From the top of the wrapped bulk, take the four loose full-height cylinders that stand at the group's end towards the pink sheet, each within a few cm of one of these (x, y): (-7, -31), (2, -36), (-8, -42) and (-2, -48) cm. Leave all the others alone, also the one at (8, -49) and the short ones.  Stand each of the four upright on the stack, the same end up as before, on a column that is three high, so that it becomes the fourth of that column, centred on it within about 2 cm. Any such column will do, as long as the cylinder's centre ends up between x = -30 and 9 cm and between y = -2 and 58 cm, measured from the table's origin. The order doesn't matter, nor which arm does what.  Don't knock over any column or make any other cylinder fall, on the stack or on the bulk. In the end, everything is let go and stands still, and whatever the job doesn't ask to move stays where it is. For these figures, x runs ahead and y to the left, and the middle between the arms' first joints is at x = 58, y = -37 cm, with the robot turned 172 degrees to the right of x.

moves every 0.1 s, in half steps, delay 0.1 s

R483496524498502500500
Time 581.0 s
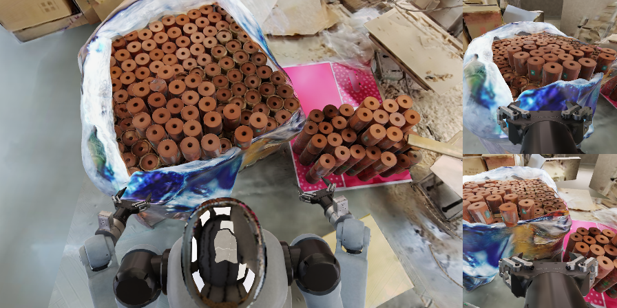C569 R578777326477561575595498531104e577735182 L410776318517558580598497481104e433740175

R468492548496504500500
R453482562496506499500e639468551
R455482562494510499500e721402574
R448500551486508498500e736384616
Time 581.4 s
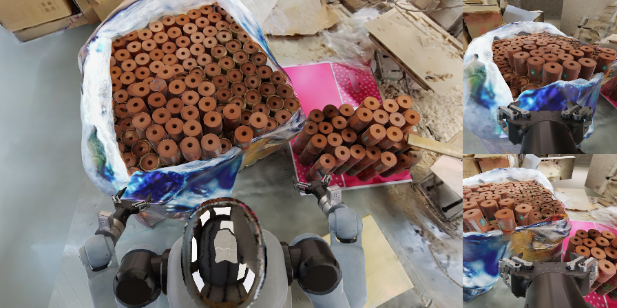C569 R572773337481562576597499525104e593733193 L410776318517558580598497481104e433740175

R444506553482508498500e697416657
R445504557483510496500e647456679
R449496561487510496500e593490678
R451492560490508497500
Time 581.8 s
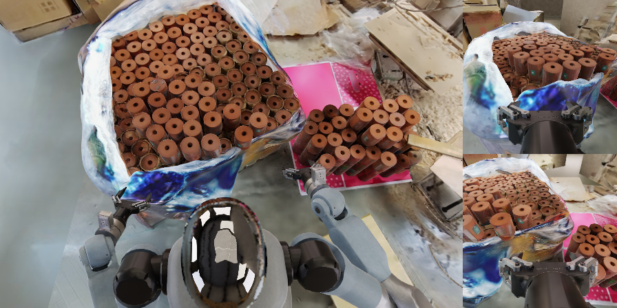C569 R562774348488571569599501516104e622724220 L410776318517558580598497481104e433740175

R457492564492508499500
R458490566494508499500e504532645
R460492567494510497500e487534641
R460496567492512499500
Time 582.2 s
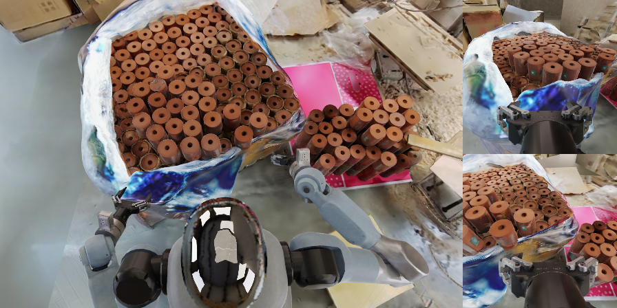C569 R554774359494576565600501509104e624731249 L410776318517558580598497481104e433740175

R456496568492512501500
R458500566492510499500e451534613
R460502565492510499500e449522609
R462506565492512499500
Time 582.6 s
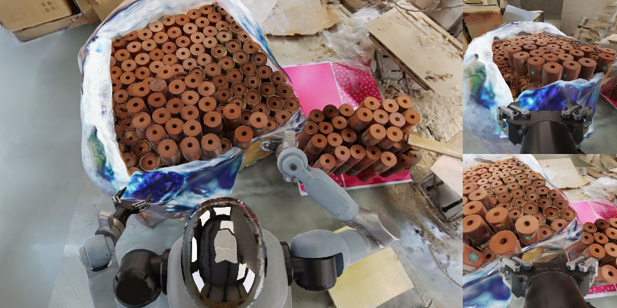C569 R545775372499580559600501501104e615738273 L410776318517558580598497481104e433740175

R459510563490512499500
R459512561490512501500e477452610
R471508560492512499500
R487506540496508497500
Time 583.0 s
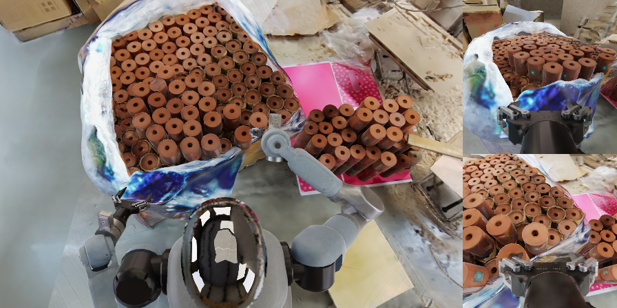C569 R537777383503585553600501492104e607736291 L410776318517558580598497481104e433740175

R486508532498506498500e488468546
R483510528496504499500e487470542
R484506530
R487506524498504500500
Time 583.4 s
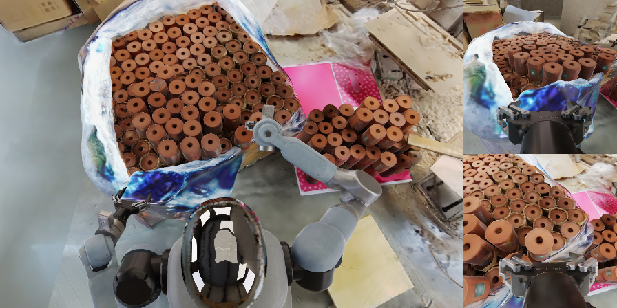C569 R534778389506586551599500489104e604729301 L410776318517558580598497481104e433740175

R488508520e493474527
R492506515e501462528
R500502514
R499502512498502498500
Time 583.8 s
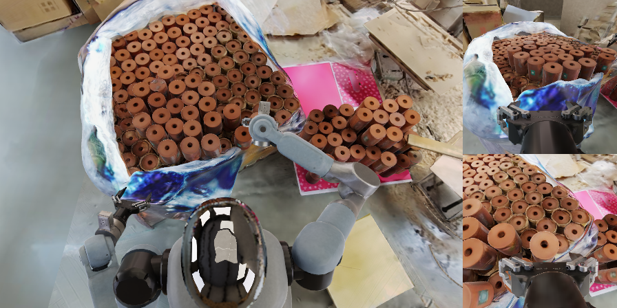C569 R532780392506586551599500488104e603725306 L410776318517558580598497481104e433740175

R493502511e499468522
R493502511e503458524
R502500514
R503502508
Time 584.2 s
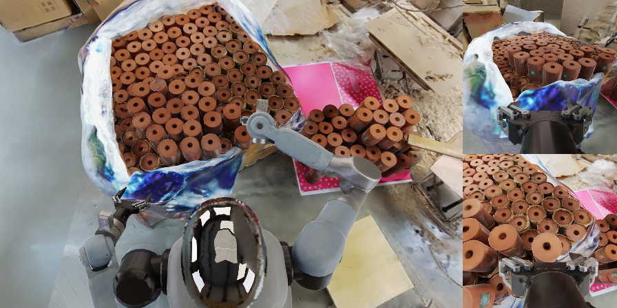C569 R530780394507586550599499488104e602721309 L410776318517558580598497481104e433740175

Re501488506
Re501490506
hold
R504500501
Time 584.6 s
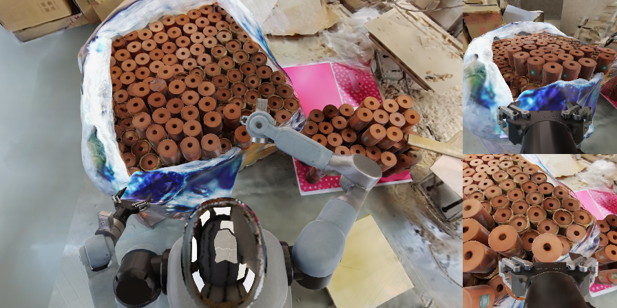C569 R530780394506586550599500488104e602719310 L410776318517558580598497481104e433740175

R504500501
hold
hold
hold
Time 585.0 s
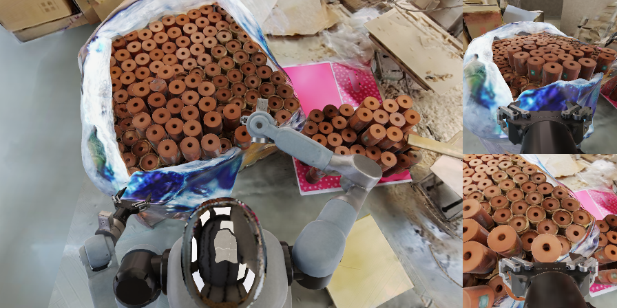C569 R530780394507586550599500488104e603720310 L410776318517558580598497481104e433740175

hold
R505518505
R509536509
R511548511
R508544513e497488510
R502534514e494482515
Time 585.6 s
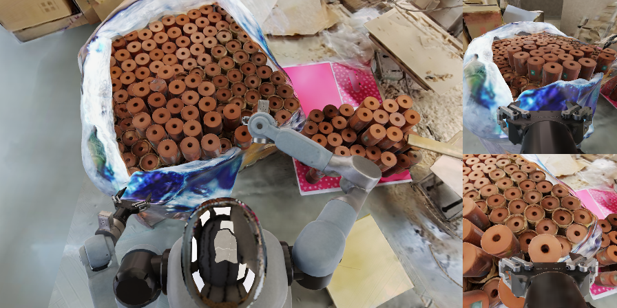C569 R531788397506586550599500487104e602720309 L410776318517558580598497481104e433740175

R502524514
R499518512
R497516508
R499516504
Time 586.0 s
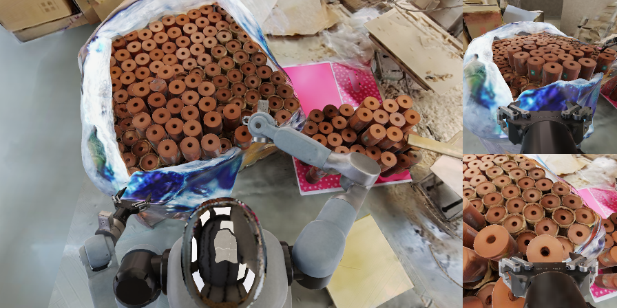C569 R532791400507586550599500487104e602718311 L410776318517558580598497481104e433740175

R498516502e495488511
R496514502e495486511
R499510506
R497506504
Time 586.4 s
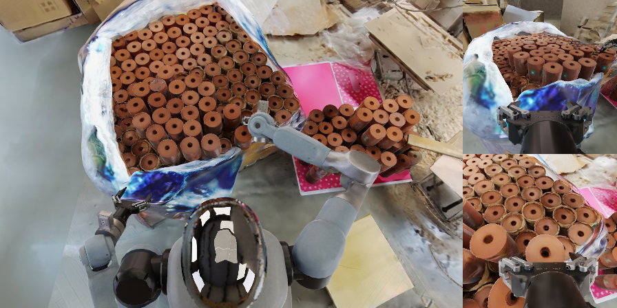C569 R533794401507586550599500487104e601717312 L410776318517558580598497481104e433740175

R494500501500500500460
R496496499500500500460
R496496499500500500460
R498498498498500500460e499490506
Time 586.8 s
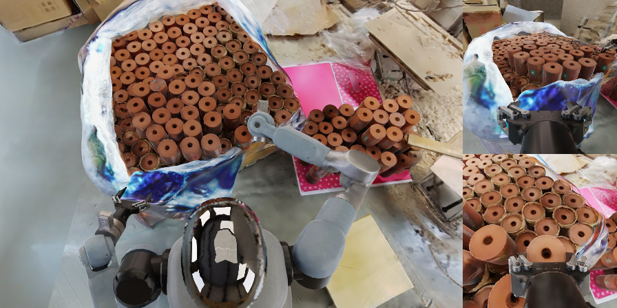C569 R532794401507586550599500487079e601717312 L410776318517558580598497481104e433740175

R498498500500500500460e499490506
R498498500500500500460
hold
R498482500
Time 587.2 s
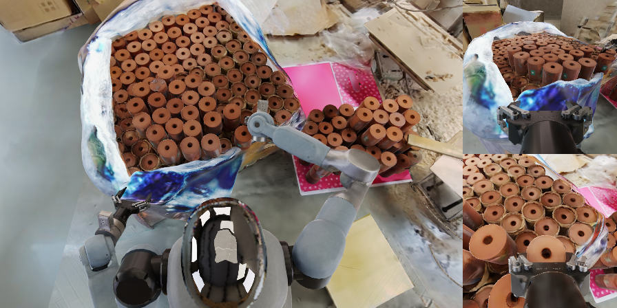C569 R532794401507587549599500487079e601716313 L410776318517558580598497481104e433740175

R498466500
R504440503
R513426504
R531428502
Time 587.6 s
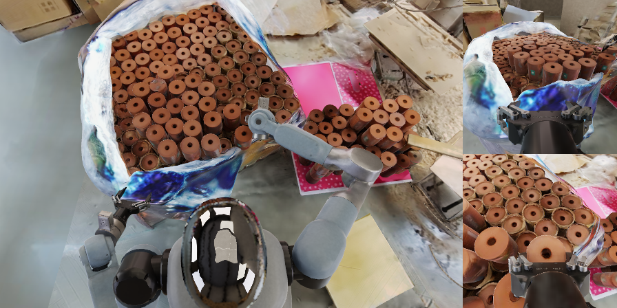C569 R534786400507587548599499487079e604712312 L410776318517558580598497481104e433740175

R542438497
R558452493502504500490e543454476
R562462492e543454475
R564466492502504500490
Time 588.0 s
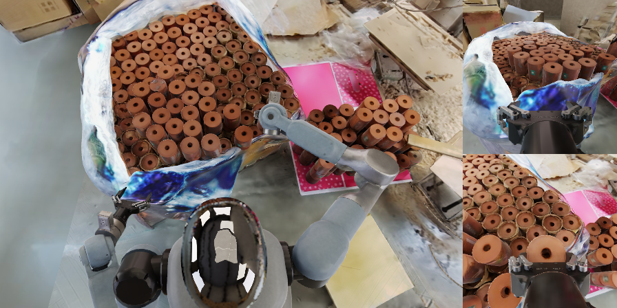C569 R545776399507587549599500485079e611706307 L410776318517558580598497481104e433740175

R565476490500506500490
R563482490500506500490
R567484490502506500490
R567488490502506502490
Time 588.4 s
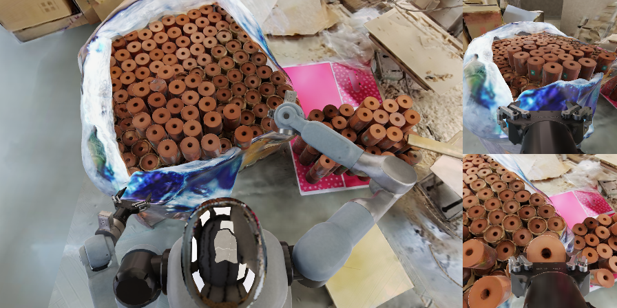C569 R559773396510587549598499481079e619701300 L410776318517558580598497481104e433740175

R569492489500506502490
R569496489e531476460
R569500487500506500490e527476460
R571502487502506500490
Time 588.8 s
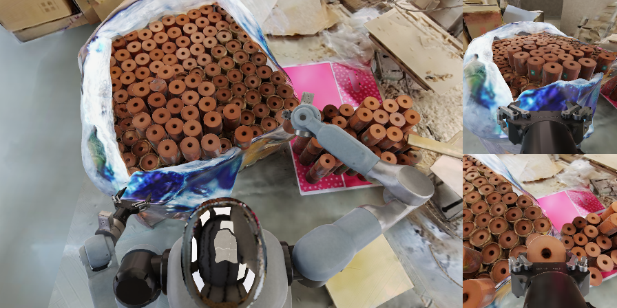C569 R573773394512587548597500477079e625698291 L410776318517558580598497481104e433740175

R569502489502506500490
R571508487500506500490
R569514487500506500490
R575514487500508498490
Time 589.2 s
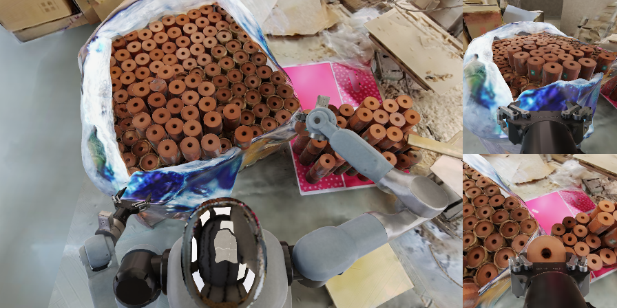C569 R587774392513586549596500473079e630695283 L410776318517558580598497481104e433740175

R573516487498508500490
R571518489498506500490
R575520489500506500490
R573524487500508500490
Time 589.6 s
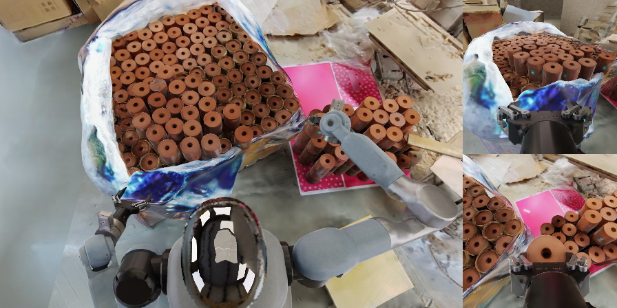C569 R601777390515587548595500470079e633693276 L410776318517558580598497481104e433740175

R573526487500508500490
R569526489500508500490
R573528489500508498490
R571532489500508500490
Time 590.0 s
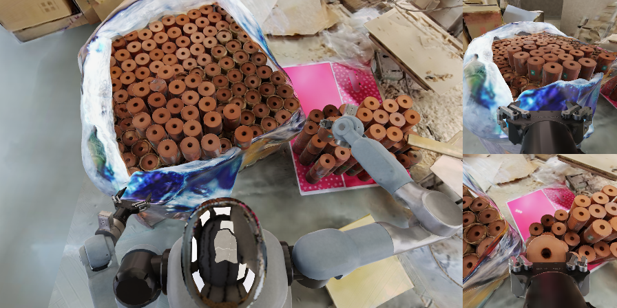C569 R615783387517587547594500466079e634692271 L410776318517558580598497481104e433740175

R571534487500508500490
R571536487500508500490
R567540488500508500490
R567540490500508498490
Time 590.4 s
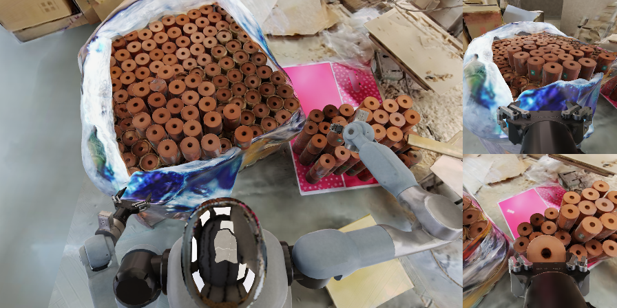C569 R627790385519587546592500462079e635692269 L410776318517558580598497481104e433740175

R563546490500508500490
R559550491500508500490
R555552489500508498490
R545558492
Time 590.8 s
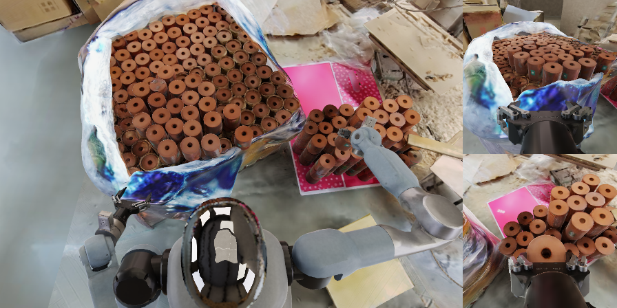C569 R639800383522587545590500457079e635693269 L410776318517558580598497481104e433740175

R539564493500504500490
R535560494
R526536497e495522507
R516530500e497522504
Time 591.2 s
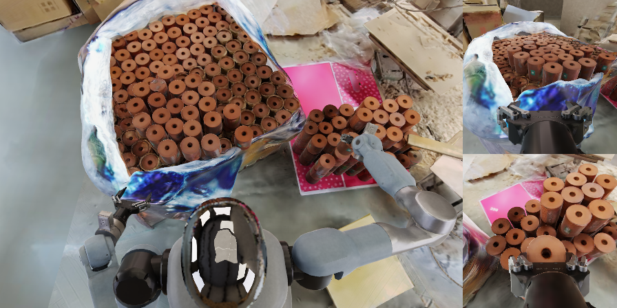C569 R645811381522587544590499456079e634697272 L410776318517558580598497481104e433740175

R506532503
R502534502
R506526501
R508520501
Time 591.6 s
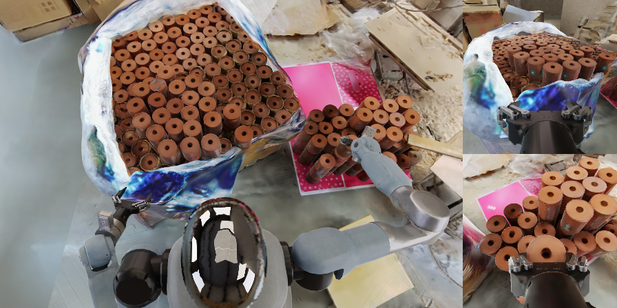C569 R645817382522587544590500456079e633700273 L410776318517558580598497481104e433740175

R506516501
R506514501
R504512501
R504512501
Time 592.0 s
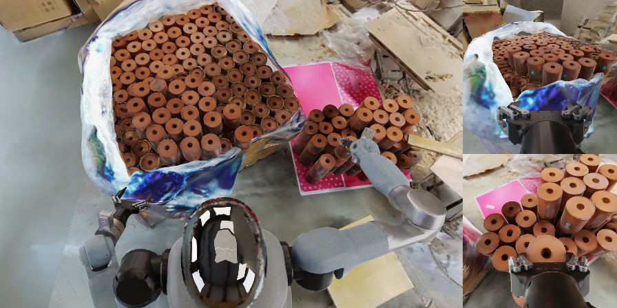C569 R646820382522587544590500456079e632701274 L410776318517558580598497481104e433740175

R502510502
R502510502
R502506502
hold
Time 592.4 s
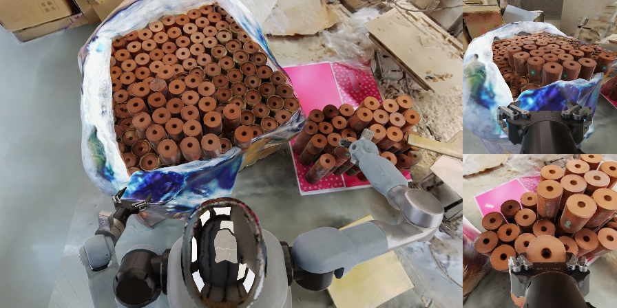C569 R646822382522587544590500456079e632702275 L410776318517558580598497481104e433740175

hold
hold
hold
hold
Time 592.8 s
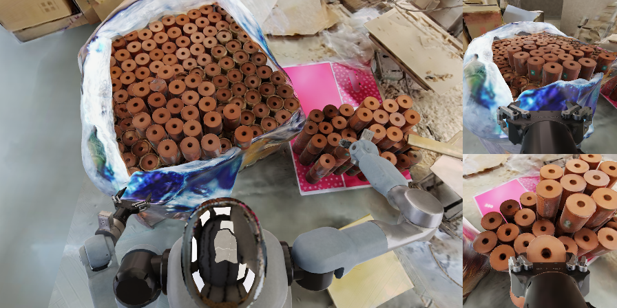C569 R646822382522587545590500456079e632703275 L410776318517558580598497481104e433740175

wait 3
R500504500
R502510500
R502512500
R504514498
R504514498
R503516496
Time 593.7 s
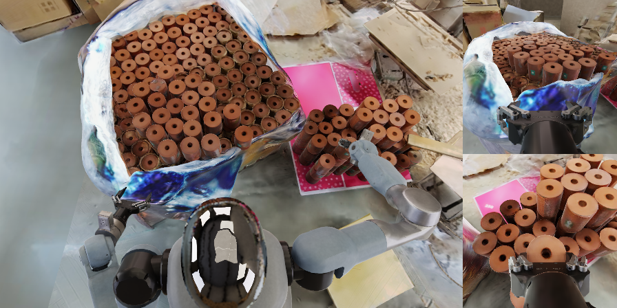C569 R646824383522587545590500456079e631704276 L410776318517558580598497481104e433740175

R503510496
R503504496
R501504496
R501504496
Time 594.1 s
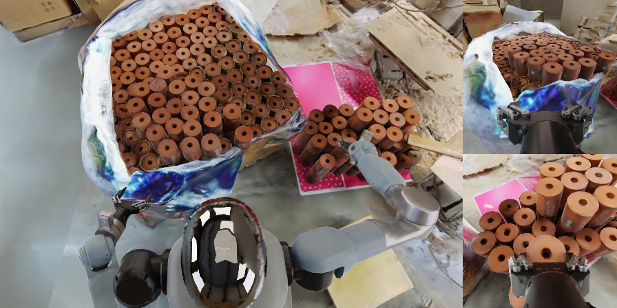C569 R647825382522586545590500456079e631704276 L410776318517558580598497481104e433740175

R501504496
R501504496
R500504496
R500502496
R500502496
R500502496
R500502496
R500500500
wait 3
R500500500500500500520
R500500500500500500520
R500500500500500500518
R500500500500500500506
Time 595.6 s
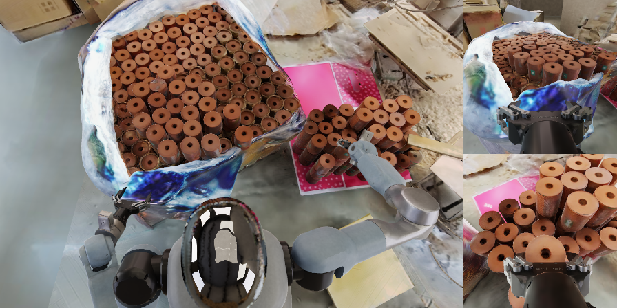C569 R647825382522587545590500456096e631704276 L410776318517558580598497481104e433740175

hold
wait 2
R498476498
R496454497
R480438498
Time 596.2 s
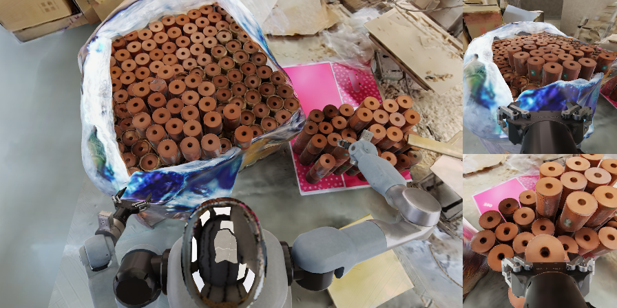C569 R647822381523587544590499456097e632702275 L410776318517558580598497481104e433740175

R460438499
R427438499502496502500
R409436497502494502500
R407446501502490504500
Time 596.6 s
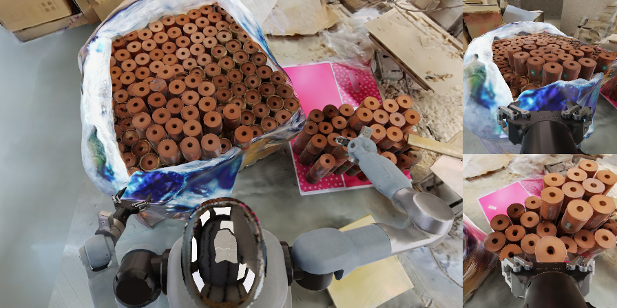C569 R636810380523587544590498456097e634697270 L410776318517558580598497481104e433740175

R418456502502490502500
R431464498500492500500
R426466501500490502500
R428466501502490502500
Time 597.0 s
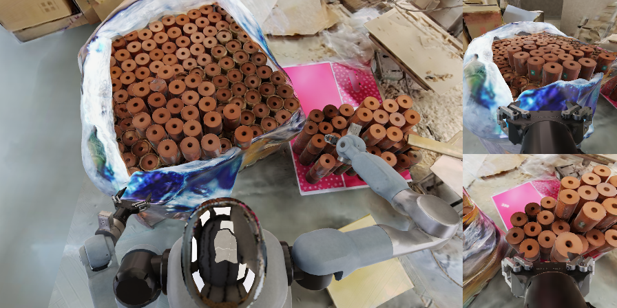C569 R621803379520587546593499462097e634695269 L410776318517558580598497481104e433740175

R429466499502492502500e501508494
R429468499500492502505e500512496
R425474497500490502505
R421476498500490502500
